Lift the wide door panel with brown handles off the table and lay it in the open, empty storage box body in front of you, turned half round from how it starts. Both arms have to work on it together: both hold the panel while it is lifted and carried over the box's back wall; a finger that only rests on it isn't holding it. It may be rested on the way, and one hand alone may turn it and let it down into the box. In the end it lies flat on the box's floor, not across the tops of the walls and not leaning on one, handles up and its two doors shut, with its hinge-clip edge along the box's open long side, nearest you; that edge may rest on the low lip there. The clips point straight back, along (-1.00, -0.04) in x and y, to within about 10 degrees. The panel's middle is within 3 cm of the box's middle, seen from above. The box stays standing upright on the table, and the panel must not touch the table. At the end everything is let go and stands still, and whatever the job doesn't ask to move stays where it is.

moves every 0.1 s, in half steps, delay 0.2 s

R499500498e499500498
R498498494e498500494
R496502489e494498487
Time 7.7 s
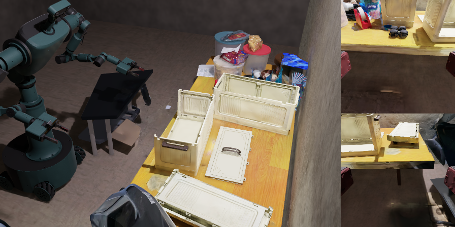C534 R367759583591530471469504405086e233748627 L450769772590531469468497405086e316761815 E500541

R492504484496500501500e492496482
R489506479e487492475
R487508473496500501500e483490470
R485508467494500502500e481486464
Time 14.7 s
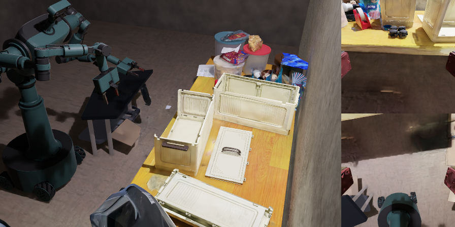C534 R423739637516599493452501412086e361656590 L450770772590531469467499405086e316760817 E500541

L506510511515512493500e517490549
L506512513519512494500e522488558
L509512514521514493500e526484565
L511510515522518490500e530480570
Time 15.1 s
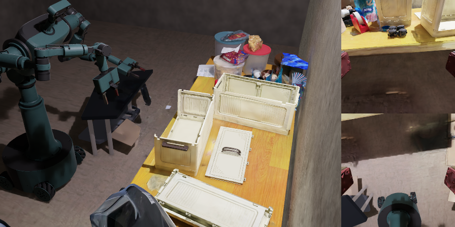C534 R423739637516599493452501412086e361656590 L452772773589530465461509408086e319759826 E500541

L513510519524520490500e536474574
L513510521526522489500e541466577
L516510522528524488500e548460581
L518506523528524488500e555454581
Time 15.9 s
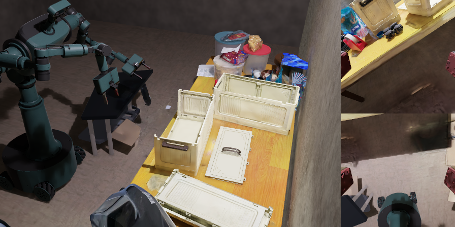C534 R423739637516599493452501412086e361656590 L458775782580533450440548436086e339743857 E500541

L532482521532534489500e583416556
L535478516536536488500e588410546
L540472512537536485500e590404535
L539466504532536489500e592400524
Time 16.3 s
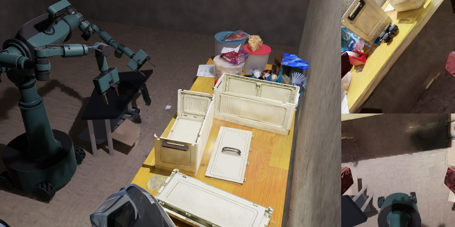C534 R423739637516599493452501412086e361656590 L465772787570540441433566465086e356726870 E500541

L539460495533536491500e596394510
L540454487535538490500e596392497
L538450476535538490500e595390482
L535446465535540490500e592390467
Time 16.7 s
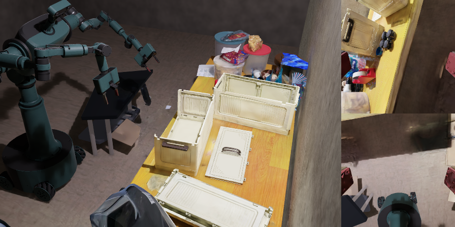C534 R423739637516599493452501412086e361656590 L473765787556551435434575502086e375704874 E500541

L531446454533540493500e590392453
L522450440534540495500e587396439
L521438432533538491500e577398428
L511444420533538491500e571404417
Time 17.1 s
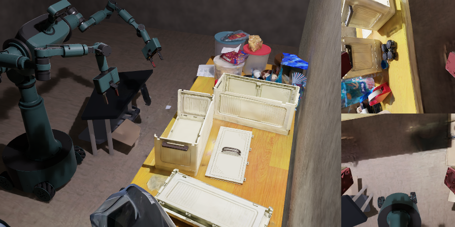C534 R423739637516599493452501412086e361656590 L480754779540564435445574539086e395681866 E500541

L502446413532540494500e563412405
L493452403530540496500e558420396
L483458398530538496500e549428388
L472464393530536496500e539434383
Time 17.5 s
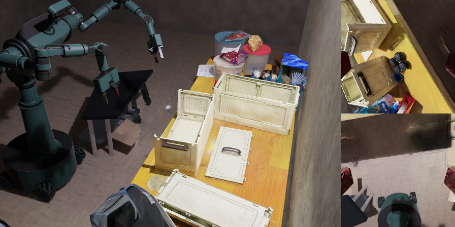C534 R423739637516599493452501412086e361656590 L482741762526577442465564569086e409661848 E500541

L463470390530536496500e529444380
L453476391528536497500e520452379
L443482393527534497500e512458380
L433490396527532497500e505468382
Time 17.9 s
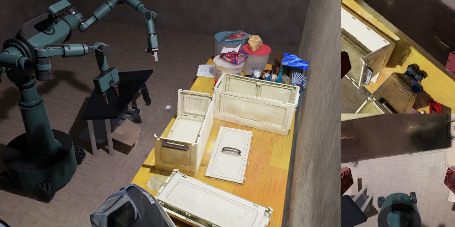C534 R423739637516599493452501412086e361656590 L476734739514588455488547588086e417648823 E500541

L428496400525532498500e497476385
L424500407523530499500e491482387
L419506416523528499500e485488393
L417510424523528499500e481494399
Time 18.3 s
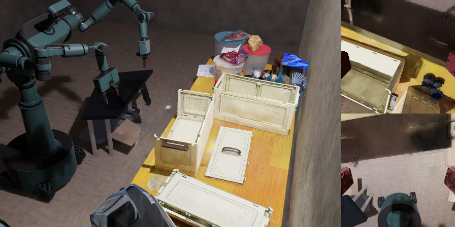C534 R423738637516599493452501412086e361656590 L461731718506595470511530595086e417642799 E500541

L418512433521526499500e479498406
L421514440519522500500e476502415
L423514448517520501500e474506422
L428514457515518501500e475506432
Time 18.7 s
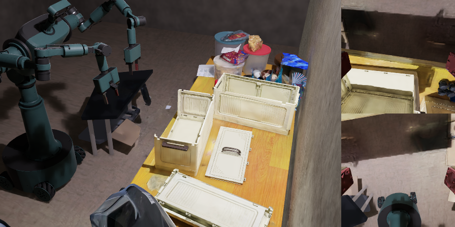C534 R423738637516599493452501412086e361656590 L444733702502599484529515594086e413640778 E500541

L435514463515516499500e476508441
L442514471513514500500e476508449
L450514477511512501500e480506460
L462510481508510499500e483506470
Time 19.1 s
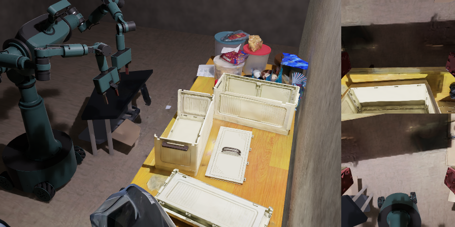C534 R423738637516599493452501412086e361656590 L429736693500600495541505591086e408642765 E500541

L473508488504508501500e489504479
L484504495e492500490
L493502498e496500495
hold
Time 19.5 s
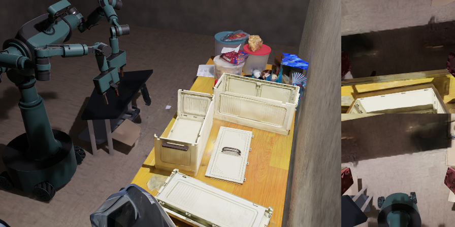C534 R423738637516599493452501412086e361656590 L422738690500600499547501588086e405643759 E500541

hold
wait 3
E500672
E500672
E500625
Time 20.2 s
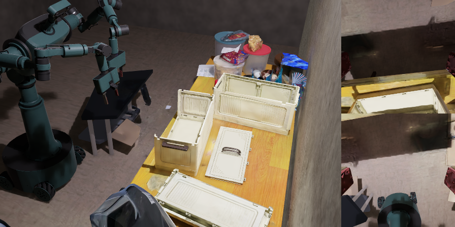C534 R423738637516599493452501412086e361656590 L422738690500600499547501588086e405643758 E500545

E500555
E500511
hold
B505498500
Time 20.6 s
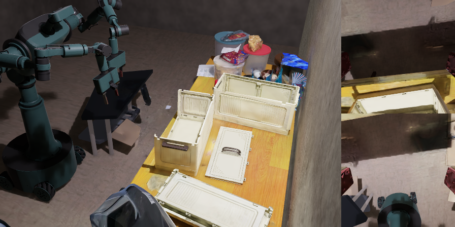C534 R423738637516599493452501412086e361656590 L422738690500600500547501588086e405643758 E500575

B509496501
B514494502
B516493502
B517492502
B517492503
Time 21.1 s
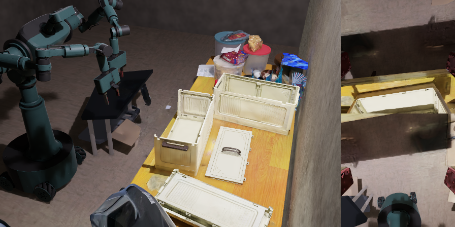C534 R424738636516599493452501412086e363656589 L423738689500600500547501588086e407643757 E500575

B517492503
B517492503
B517492503
B517493503
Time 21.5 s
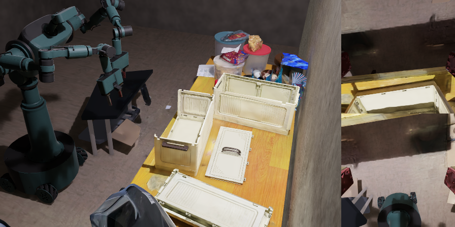C534 R429738633516599493453501412086e367656586 L427738686500600500547501588086e410643754 E500575

B517493503
B517493503
B517492503
B516492503
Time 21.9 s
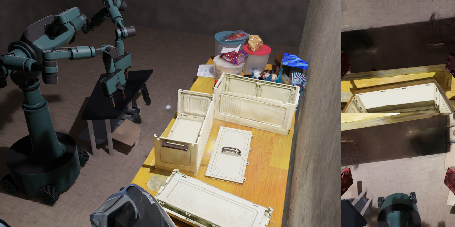C534 R433738631516599493453501412086e372656584 L431738684500600500546501589086e414643752 E500575

B516492503
B516492503
B517492502
B517492503
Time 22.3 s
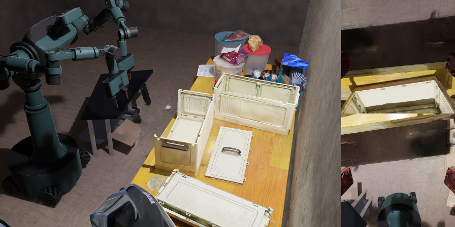C534 R437738629516599493454501411086e376656581 L435738682500600500546501589086e417643750 E500575

B517492503
B517492503
B517493503
B517493503
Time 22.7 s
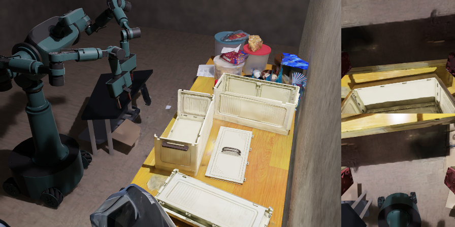C534 R441738626516599493454501411086e381656578 L439738679500600500545501589086e421643747 E500575

B517493503
B517492503
B517492503
B517492503
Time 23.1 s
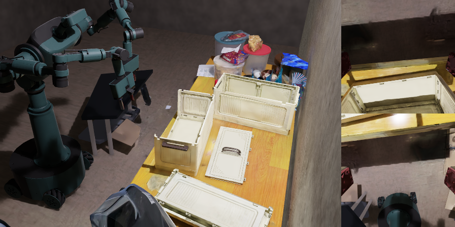C534 R445738624516599493455501411086e385656576 L443738677500600500545501590086e424643745 E500575

B516492503
B516492503
B516492503
B517492503
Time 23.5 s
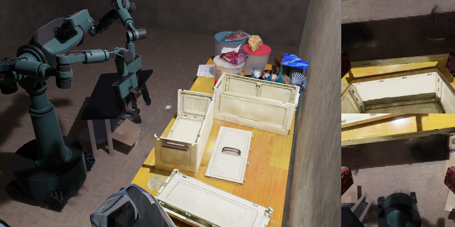C534 R450738622516599493455501410086e390656573 L447738675500600500544501590086e428643743 E500575

B517492503
B517492503
B517493502
B517493502
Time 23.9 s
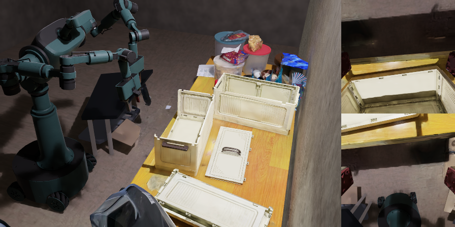C534 R454738620516599493456501410086e394656571 L451738673500600500544501590086e431643740 E500575

B517493503
B517492503
B517492503
B517492503
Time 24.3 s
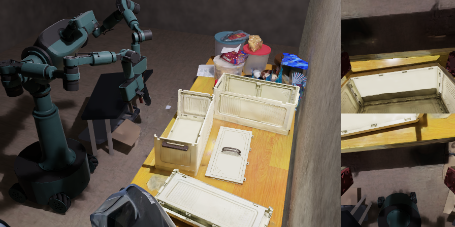C534 R458738617516599493456501410086e399656568 L455738670500600500543501590086e435643738 E500575

B516492503
B516492503
B516492503
B517492503
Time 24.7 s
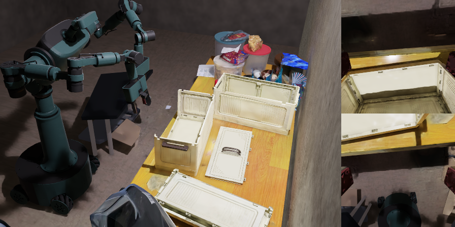C534 R462738615516599493457501410086e403656566 L458738668500600500543501590086e438643736 E500575

B517492503
B517492503
B517493503
B517493503
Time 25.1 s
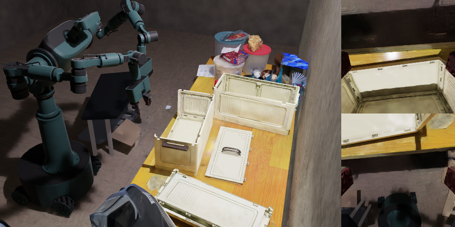C534 R467738613516599493458501409086e408656563 L463738666500600500542501591086e442643733 E500575

B517493503
B517492503
B517492503
B517492503
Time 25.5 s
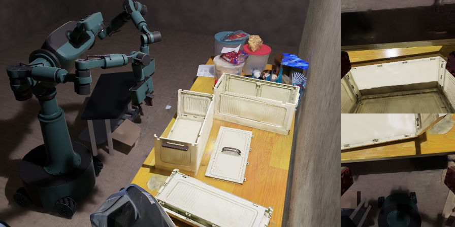C534 R471738611516599494458501409086e412656561 L466738664500600500542501591086e446643731 E500575

B517492503
B516492503
B516492503
B516492502
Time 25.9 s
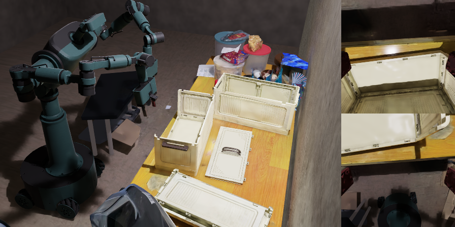C534 R475738609516599494458501409086e417656558 L470738662500600500541501591086e449643729 E500575

B517492502
B517492503
B517492503
B517493503
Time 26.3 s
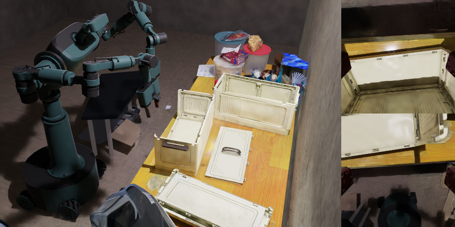C534 R479738607516599494459501409086e421656556 L474738660500600500541501591086e453643727 E500575

B517493503
B517493503
B516492503
B516492503
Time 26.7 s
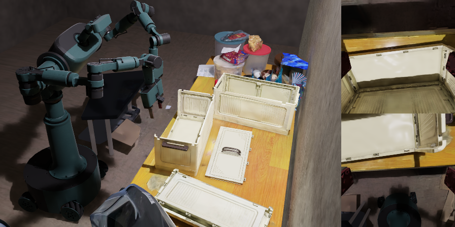C534 R484738605516599494459501409086e426656554 L478738658500600499540501592086e456643725 E500575

B516492503
B517492503
B517492503
B517492503
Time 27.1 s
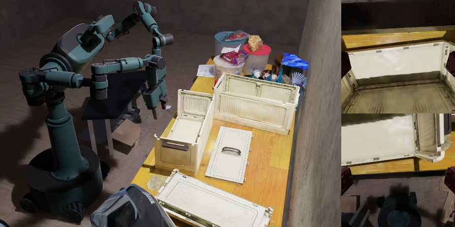C534 R489738603516599494460501408086e431656551 L483738656500600499539501592086e460643722 E500575

B517492503
B517492503
B517492503
B517492503
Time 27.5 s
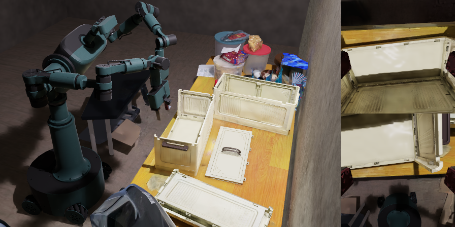C534 R492738601516599494461501408086e435656549 L486738654500600499539501592086e464643720 E500575

B517493503
B516493503
B516493503
B516492503
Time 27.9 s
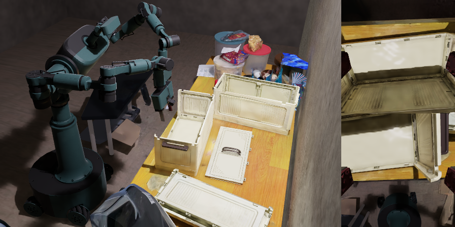C534 R497738599516599494461501408086e440656547 L491738652500600499538501592086e467643718 E500575

B517492503
B517492503
B517492503
B517492503
